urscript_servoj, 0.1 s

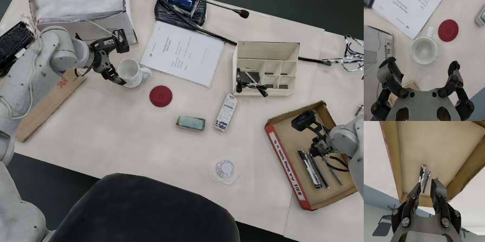R joints 7 -29 -18 -78 -11 -31 67, 438 -418 96, 0 0 -100, 79 -62 0, 24. L joints 41 -38 -48 -80 28 -38 -59, 513 303 136, 31 -39 -86, -80 -61 -1, 118. Camera 191 -23 1012, 22 7 -97, 29 -96 0
servoj([0.1169, -0.4998, -0.3185, -1.3658, -0.1993, -0.5484, 1.1775]) # right
rq_move(204) # right
servoj([0.7080, -0.6680, -0.8415, -1.3878, 0.4902, -0.6679, -1.0311]) # left
rq_move(4) # left

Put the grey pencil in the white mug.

servoj([0.0694, -0.4936, -0.3296, -1.1864, -0.2064, -0.6048, 1.1002]) # right
servoj([0.7123, -0.6682, -0.8422, -1.3822, 0.4861, -0.6704, -1.0237]) # left
rq_move(1) # left
